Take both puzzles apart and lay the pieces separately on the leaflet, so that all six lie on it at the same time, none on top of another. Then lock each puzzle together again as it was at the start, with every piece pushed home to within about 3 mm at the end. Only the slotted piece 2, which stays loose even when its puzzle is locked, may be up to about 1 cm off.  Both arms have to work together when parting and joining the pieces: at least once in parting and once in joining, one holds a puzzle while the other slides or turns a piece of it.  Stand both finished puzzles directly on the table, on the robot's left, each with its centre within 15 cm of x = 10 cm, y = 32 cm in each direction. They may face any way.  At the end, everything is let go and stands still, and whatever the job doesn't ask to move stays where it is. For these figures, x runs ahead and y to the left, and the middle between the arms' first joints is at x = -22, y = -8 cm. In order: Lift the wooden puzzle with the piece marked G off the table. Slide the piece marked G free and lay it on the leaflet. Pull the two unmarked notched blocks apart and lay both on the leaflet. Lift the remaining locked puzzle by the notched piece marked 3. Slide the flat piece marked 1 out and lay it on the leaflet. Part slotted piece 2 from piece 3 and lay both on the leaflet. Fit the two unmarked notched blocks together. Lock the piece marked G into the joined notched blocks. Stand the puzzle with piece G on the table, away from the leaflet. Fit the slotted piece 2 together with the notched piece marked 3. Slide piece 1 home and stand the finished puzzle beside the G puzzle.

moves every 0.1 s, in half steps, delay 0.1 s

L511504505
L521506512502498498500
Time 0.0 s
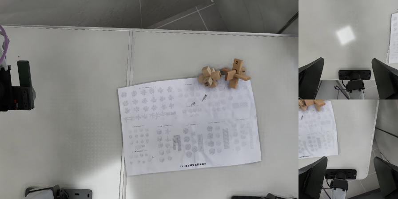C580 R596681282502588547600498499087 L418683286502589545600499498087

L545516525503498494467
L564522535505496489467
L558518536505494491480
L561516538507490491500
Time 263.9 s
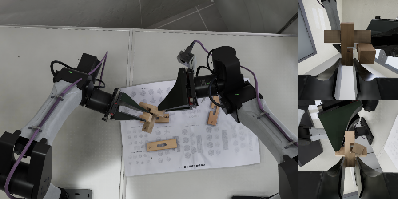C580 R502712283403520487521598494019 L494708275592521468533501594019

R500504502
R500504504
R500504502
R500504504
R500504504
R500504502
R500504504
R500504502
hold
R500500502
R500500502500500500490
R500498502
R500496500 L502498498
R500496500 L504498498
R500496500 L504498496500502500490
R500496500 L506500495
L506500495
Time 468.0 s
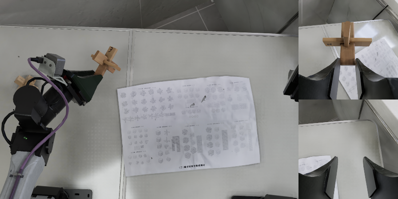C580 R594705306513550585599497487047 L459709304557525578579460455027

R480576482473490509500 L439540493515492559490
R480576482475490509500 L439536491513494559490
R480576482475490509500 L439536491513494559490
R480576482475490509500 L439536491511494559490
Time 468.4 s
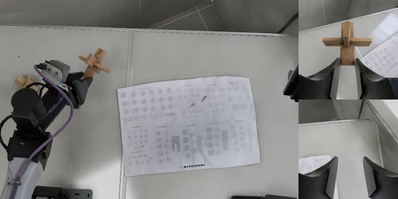C580 R594705306513551585599497487047 L452713304548532582588486454027

R480574482475490509500 L438534489511496559490
R480574484475490509500 L438534487509498559490
R480574482475492509500 L438534485507498562490
R480574482475492509500 L438534485503500562490
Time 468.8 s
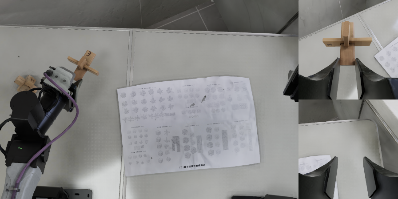C580 R594705306513551585599497487047 L445715303538538584588514454027

R480574482475492509500 L438534483503500562490
R482574482475492509500 L438532483501502560490
R484574482475492509500 L437528481501502560490
R484568484477492509500 L439528481499504561490
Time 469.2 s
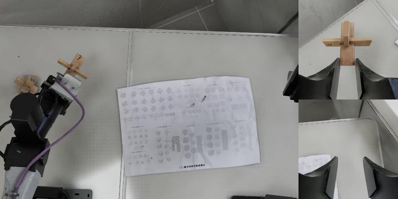C580 R594707305513553584599497487047 L437717301527545585579539453027

R483558488481492508500 L441528478497506561490
R483554490481492508500 L441528478495506561490
R483554490481492508500 L441528476493506561490
R483554490483492508500 L447534478490506553490
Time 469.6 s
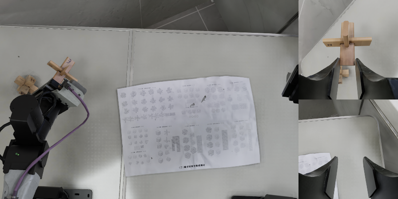C580 R594708305513554583599497487047 L431719300517551584564559450027

R483550490483492508500 L451542477487506548490
R483550490483492508500 L462550482484504534490
R485548490483492508500 L472556485481502524490
R483550490483492508500 L481556488480500516490
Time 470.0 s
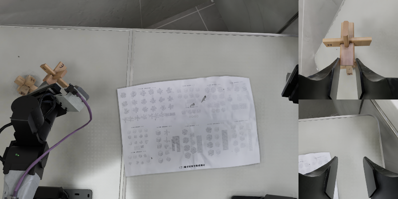C580 R594708305513554583599497487047 L426722298511557581550567446027

R483548490483492508500 L485548488483498510490
R483548490483492508500 L487542489487498506490
R485548490483492508500 L489538489486498504490
R485548490485492508500 L491542489486498504490
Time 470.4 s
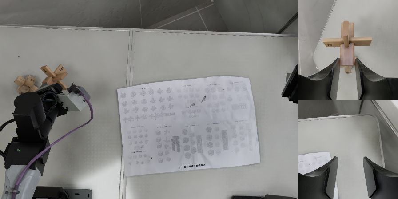C580 R594708305513554583599497487047 L425726298509562578548566442027

R483548490485492508500 L491544489486498504490
R483548490485492508500 L491538489488498503490
R483548490485492508500 L491536491488498503490
R483548490485492508500 L491534491488498503490
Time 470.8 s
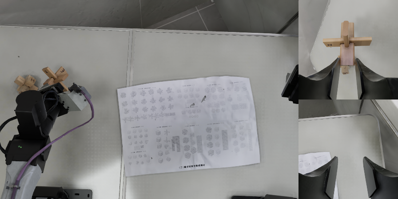C580 R594708305513554583599497487047 L425729298509565576547564440027

R483546490485492508500 L491532491490498501490
R485542492485494508500 L491526491492496501490
R487528493489494507500 L491522491494496503490
R489518495492496505500 L491520491494496503490
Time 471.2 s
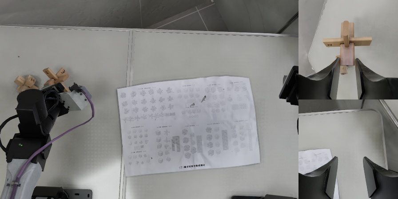C580 R593712304511558581599498489047 L425730298509566575547563439027

R489516495494496505500 L491522491494498501490
R492514497494496505500 L493522491494498501490
R494516497494498505500 L493522491494498501490
R492514497494496505500 L491522491494496503490
R492514497494496505500 L491522491494496503490
R492514497494496505500 L493522491494498503490
R494516497494498505500 L493522491494498501490
R494514497494498505500 L493522491494498501490
